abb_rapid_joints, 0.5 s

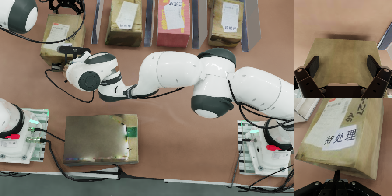R joints 77 67 -3 -55 -50 155 112, 260 363 91, 49 53 -69, 21 -84 -49, 0. L joints -39 36 28 -100 -19 101 -4, 490 371 84, -50 8 -86, -2 -100 -8, 89. Camera -231 -14 1160, 31 0 -95, 4 -100 1
T_ROB_R: MoveAbsJ [76.9,67.0,-2.9,-54.7,-50.0,155.2,112.1], vmax, fine, tool0;
T_ROB_R: g_MoveTo 0.0;
T_ROB_L: MoveAbsJ [-39.0,35.7,28.1,-100.4,-19.1,101.1,-4.3], vmax, fine, tool0;
T_ROB_L: g_MoveTo 89.2;

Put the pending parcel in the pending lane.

T_ROB_R: MoveAbsJ [75.7,74.3,-4.7,-45.4,-50.1,154.8,112.4], vmax, fine, tool0;
T_ROB_L: MoveAbsJ [-38.2,39.0,26.0,-101.5,-20.9,99.9,-2.4], vmax, fine, tool0;
